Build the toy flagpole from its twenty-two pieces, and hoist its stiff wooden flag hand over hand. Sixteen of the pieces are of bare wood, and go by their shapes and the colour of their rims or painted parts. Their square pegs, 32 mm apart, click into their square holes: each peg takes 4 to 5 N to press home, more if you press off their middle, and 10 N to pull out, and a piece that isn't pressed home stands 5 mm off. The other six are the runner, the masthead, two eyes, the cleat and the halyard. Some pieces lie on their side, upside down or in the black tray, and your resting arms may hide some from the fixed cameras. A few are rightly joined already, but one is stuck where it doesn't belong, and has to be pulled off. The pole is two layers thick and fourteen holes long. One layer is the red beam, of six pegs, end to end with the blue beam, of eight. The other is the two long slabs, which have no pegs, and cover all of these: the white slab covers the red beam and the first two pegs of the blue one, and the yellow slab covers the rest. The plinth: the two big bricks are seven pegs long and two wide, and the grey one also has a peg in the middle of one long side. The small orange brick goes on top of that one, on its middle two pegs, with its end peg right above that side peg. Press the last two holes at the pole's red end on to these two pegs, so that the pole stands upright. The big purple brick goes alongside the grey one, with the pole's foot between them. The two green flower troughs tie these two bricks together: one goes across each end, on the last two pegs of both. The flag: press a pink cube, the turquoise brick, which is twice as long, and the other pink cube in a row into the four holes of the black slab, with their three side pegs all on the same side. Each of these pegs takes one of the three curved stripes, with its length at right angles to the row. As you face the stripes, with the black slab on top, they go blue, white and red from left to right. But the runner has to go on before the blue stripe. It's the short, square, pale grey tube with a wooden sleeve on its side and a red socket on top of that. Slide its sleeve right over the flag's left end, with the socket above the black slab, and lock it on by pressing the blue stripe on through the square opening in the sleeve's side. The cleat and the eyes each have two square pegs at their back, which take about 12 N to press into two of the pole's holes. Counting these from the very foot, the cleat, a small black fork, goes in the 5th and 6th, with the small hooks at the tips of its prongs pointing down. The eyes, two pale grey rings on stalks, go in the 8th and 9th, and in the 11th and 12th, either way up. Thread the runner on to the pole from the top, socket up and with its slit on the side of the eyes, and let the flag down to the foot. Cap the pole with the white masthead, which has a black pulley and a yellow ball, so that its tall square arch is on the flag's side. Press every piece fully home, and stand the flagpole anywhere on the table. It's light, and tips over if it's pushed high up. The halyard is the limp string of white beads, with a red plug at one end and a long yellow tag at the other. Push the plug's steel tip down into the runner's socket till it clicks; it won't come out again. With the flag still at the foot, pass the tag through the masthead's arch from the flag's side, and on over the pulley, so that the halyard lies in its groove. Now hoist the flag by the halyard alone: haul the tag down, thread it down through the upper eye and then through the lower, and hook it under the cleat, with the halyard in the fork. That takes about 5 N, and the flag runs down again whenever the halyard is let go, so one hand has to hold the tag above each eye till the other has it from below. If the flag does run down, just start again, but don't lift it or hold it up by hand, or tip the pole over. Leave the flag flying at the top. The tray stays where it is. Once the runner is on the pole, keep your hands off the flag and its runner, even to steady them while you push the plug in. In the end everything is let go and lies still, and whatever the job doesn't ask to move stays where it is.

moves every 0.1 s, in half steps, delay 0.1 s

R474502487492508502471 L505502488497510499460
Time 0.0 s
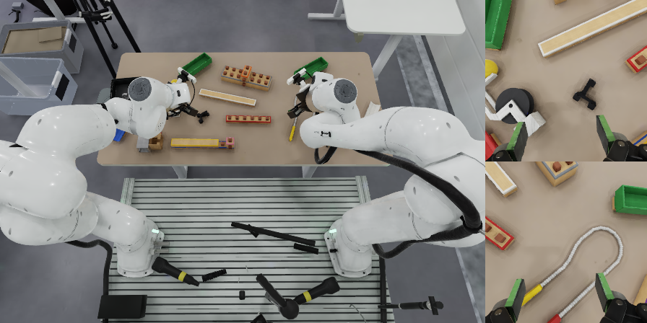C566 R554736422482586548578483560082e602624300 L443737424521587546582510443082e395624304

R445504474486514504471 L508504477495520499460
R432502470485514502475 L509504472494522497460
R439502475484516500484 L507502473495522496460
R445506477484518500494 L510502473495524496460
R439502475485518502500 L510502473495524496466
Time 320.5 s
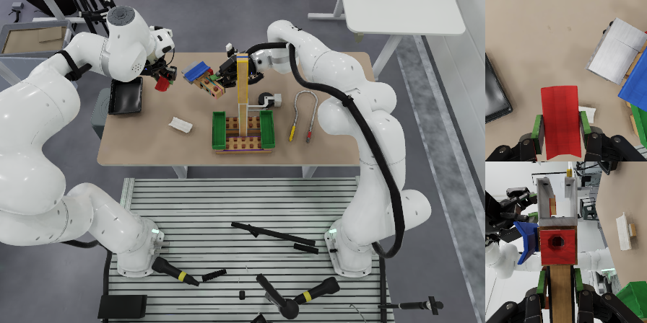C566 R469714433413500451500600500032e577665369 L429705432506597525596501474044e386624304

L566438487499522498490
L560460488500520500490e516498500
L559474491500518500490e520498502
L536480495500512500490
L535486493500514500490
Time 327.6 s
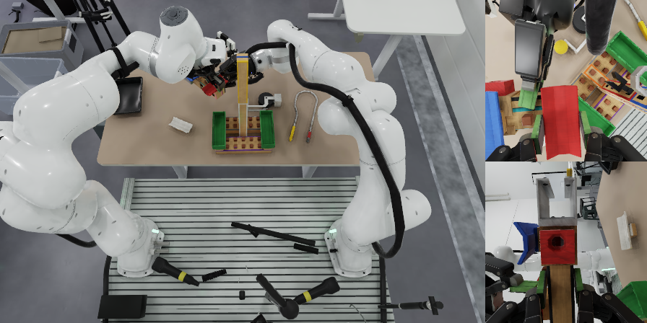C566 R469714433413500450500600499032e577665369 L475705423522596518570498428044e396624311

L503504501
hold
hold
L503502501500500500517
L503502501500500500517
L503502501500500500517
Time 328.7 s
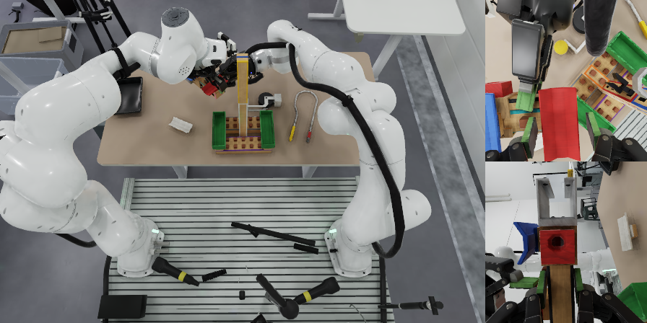C566 R469713433413500451500600499032e577665369 L475705423522596518570498428061e396624312

hold
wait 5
L493472495
L484442488500502500500
L482436485
R503500529500514500490 L470476488501516506506
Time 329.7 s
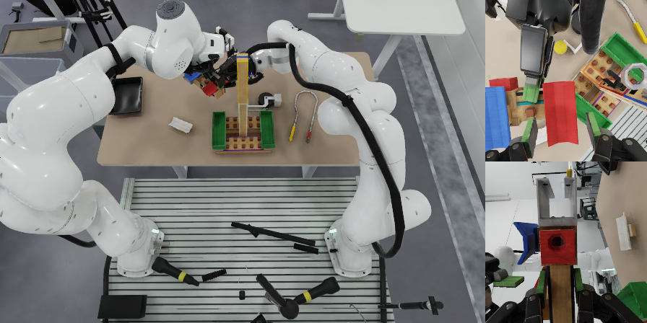C566 R469714433413500451500600500032e578665369 L474698421522596518569498428060e394624310

R504498558503530501490 L462512494502532511506
R506494570500538504490 L457524493502536511505
R504494562499534505490 L456518491502534511500
R498500536500520504490 L459522489502534511500
R498500508 L459526494502534511500
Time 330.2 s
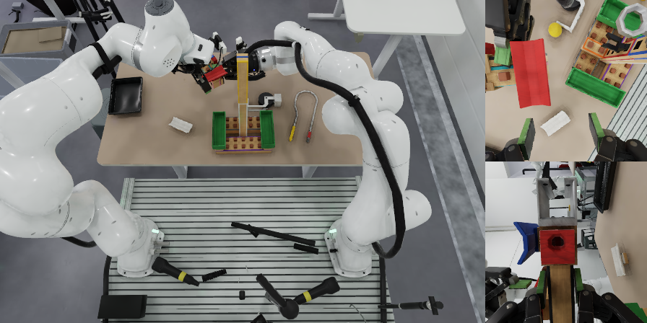C566 R470714447403499474499600501032e579661367 L464700419518598513546504411066e390624308

R498496497 L458532492502534511500
L459534489501536509500
L457542490501536509500
L458546495501536509500
L461554493500534507500
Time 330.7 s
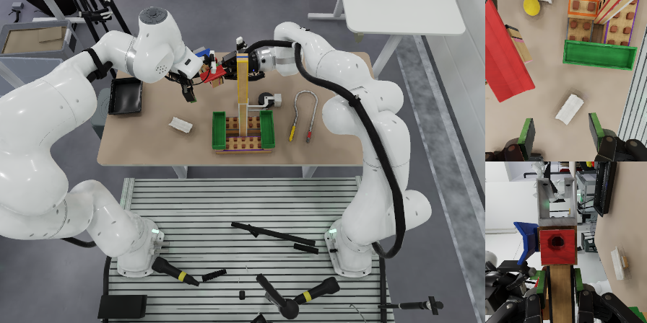C566 R470714447403499475499600501032e579660367 L453709417512599508514506401066e388624307

L464556493500534507500
L476536498500520504500
L478538499500518504500
L473550497499528505500
L473552497498522504500
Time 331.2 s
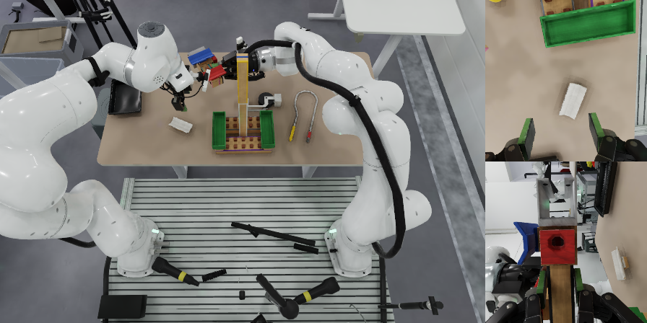C566 R470714448403499475498600501032e579660367 L445721415508600504488505401066e387624308

L477548500499520503500
L478544494499524505500
L473550497499522505500
L486528504501512502500
L491518501500510500500
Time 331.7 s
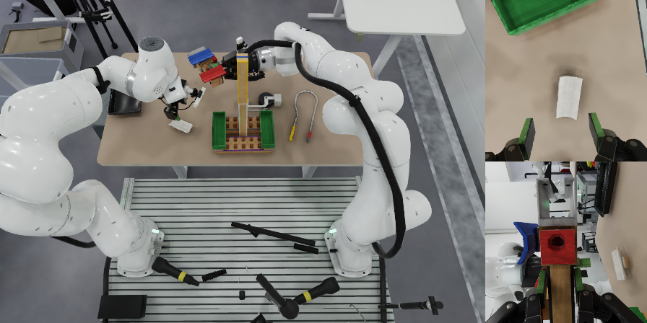C566 R470714448403498475498600501032e579660367 L439734414504600500469502405066e388624311

L489520497499512503500
L485526497499510503500
L489520502501510502500
L493516500500508500500
L493514500500506500500
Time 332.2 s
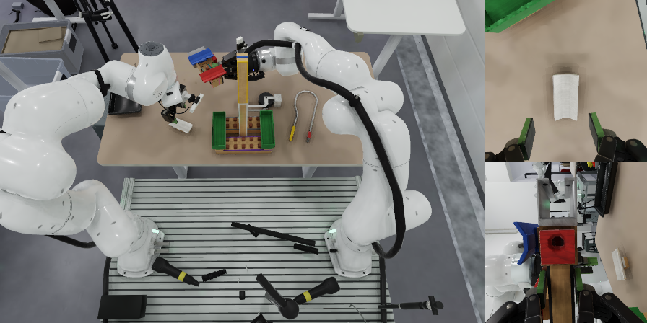C566 R470714448403498475498600501032e579661367 L436738413503600499460500408066e389624312

L494514501500506500500
L494514501501506502500
L494514501501506502500
L496510500
L498504501
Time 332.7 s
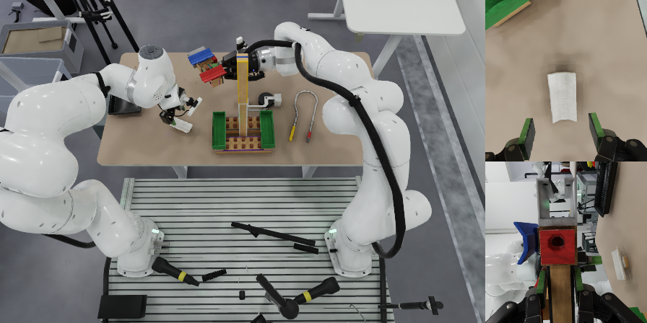C566 R470714448403498475498600501032e579661367 L434742413502600499456500410066e390624313

hold
hold
L500522500
L500538496
L501542497
L503530498
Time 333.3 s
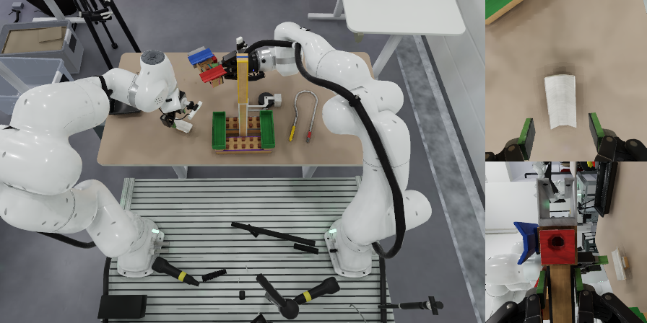C566 R470714448403498475498600501032e579661367 L434747412502600499456500410066e392625315

L502520499
L500522500
L501520502
L503512501
L502510499
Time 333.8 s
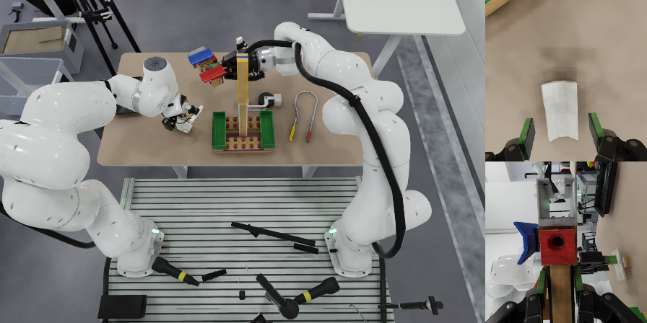C566 R470714448403498475498600501032e579661367 L434752412502600499456500410066e394625317

L500512500
L500516500
L503516501
L503508501500500500460
L500504500500500500460
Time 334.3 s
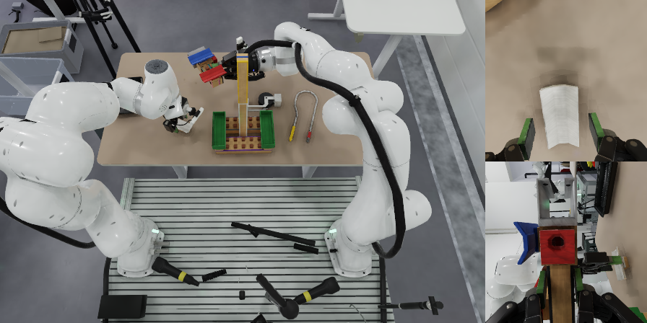C566 R470714448403498475498600501032e579661367 L434755412502600499456500410065e396625318

L500500500500500500460
L500500500500500500460
L500500500500500500460
L500500500500500500460
L500500500500500500460
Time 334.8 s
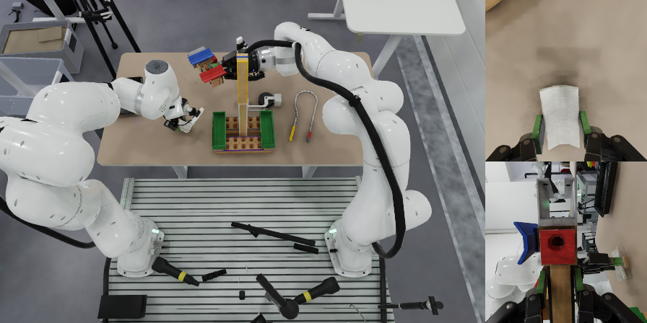C566 R470714448403498475498600501032e579661367 L434755412502600499456500410043e396625318

L500500500500500500460
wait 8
L502456503500498500490
L506412506500496500490
L513386514498488501490
L518398519498480501490
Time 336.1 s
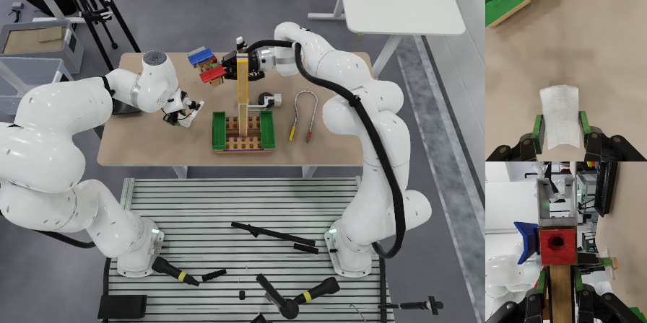C566 R470714448403498475498600501032e579661367 L436743413502600500458501409043e392625315

L528412528499476503490
L532408528498476501490
L527402526498478501490
L526404529498478501490
L528406528498476501490
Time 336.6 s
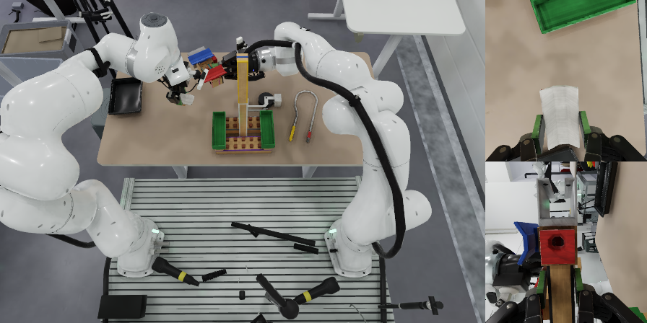C566 R470714448403498475498600501032e579661367 L442717420502600500479501402043e392624313

L529406530498476501490
L533412534498474501490
L538420538498470501490
L543444542498466501490
L543460542497464499490
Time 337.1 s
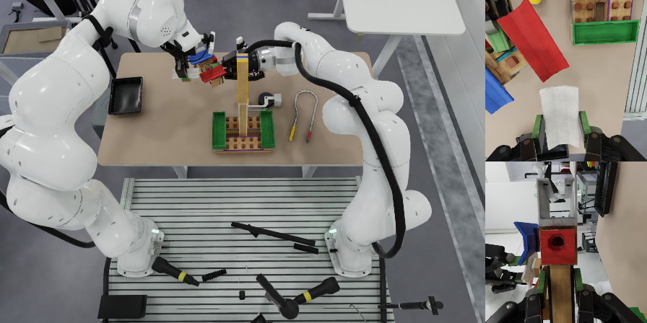C566 R470714448403498475498600501032e579661367 L451694430502600501505501400043e400625319

L543484542499466498490
L541494546500466500490
L540504541498468501490
L534504535498472501490
L525502527500478500490
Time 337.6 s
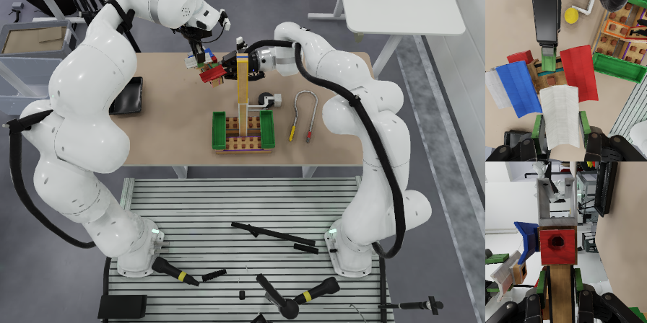C566 R470714448403498475498600501032e579661367 L462692441501600501536500407043e412630330

L514510515499486498490
L508516509499492498490
L507520508500494500490
L509516508
L507514505500496500490
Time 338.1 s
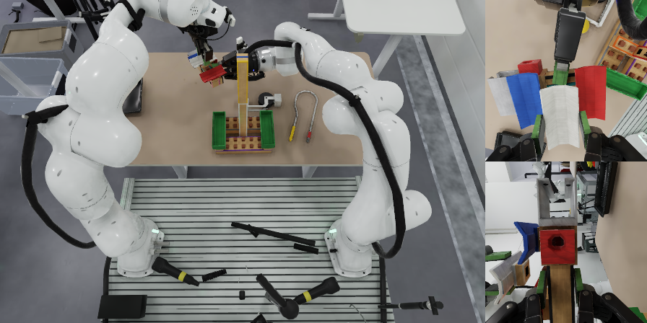C566 R470714448403498475498600501032e579661367 L465695445501600501545500411043e416632334

L504512507
L506512506499496498490
L506512506499494498490
L503508505
L502504503
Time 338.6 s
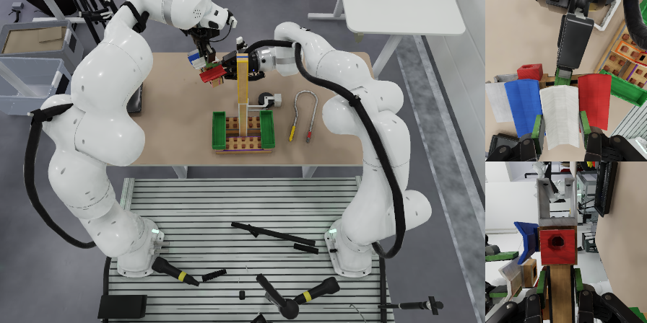C566 R470714448403498475498600501032e579661367 L466699446501600500549500413043e417633335

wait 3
L503506501
L503514501
L503516501
L503514501
L502506503
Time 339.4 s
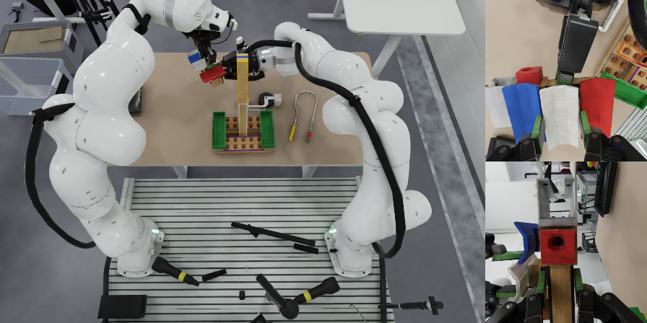C566 R470714448403498475498600501032e579661367 L466701446501600500549500413043e418633336

L500506504
L497504502
L493502500
L495500496
L496500493
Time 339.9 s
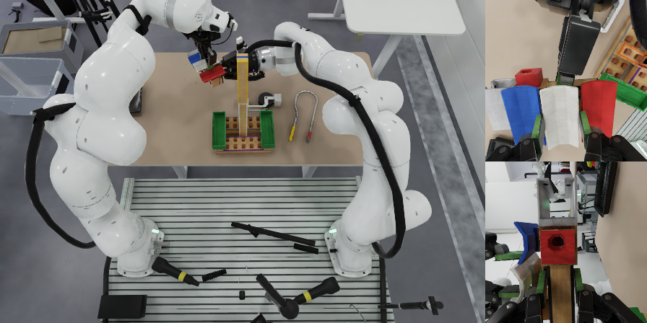C566 R470714448403498475498600501032e579661367 L467702446502600500549499413043e418634336

L501500495
L504500495
L504500500
L504500502
L499500503
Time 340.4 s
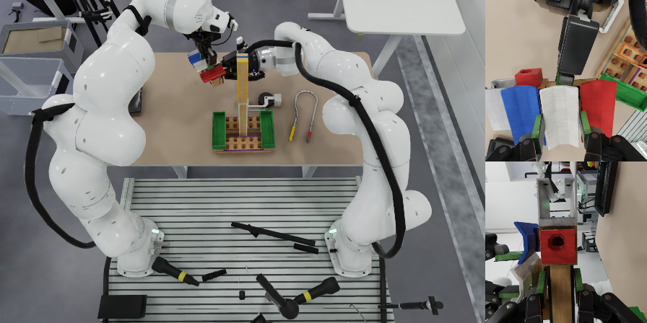C566 R470714448403498475498600501032e579661367 L467702446502600501549500413043e418633335

L496500505
L496500500
L498502497
L500502496
hold
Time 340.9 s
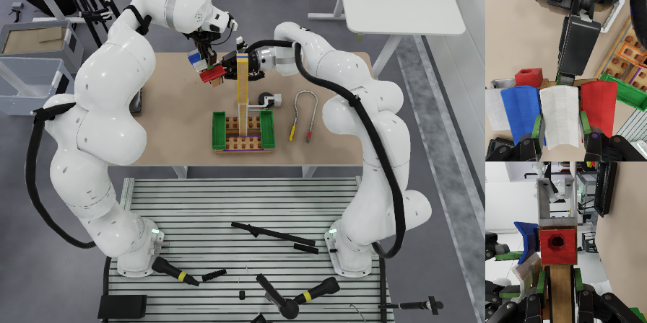C566 R470714448403498475498600501032e579661367 L467702446502600500549499413043e418634336

hold
hold
hold
hold
hold
hold
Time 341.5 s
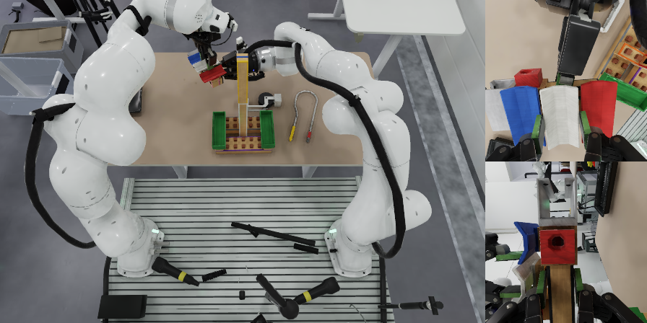C566 R470714447403498475498600501032e579661367 L467702446502600501549500413043e418633335

L500500500500500500514
L500498500500500500511
L500498500500500500511
L500498500500500500506
L498500501
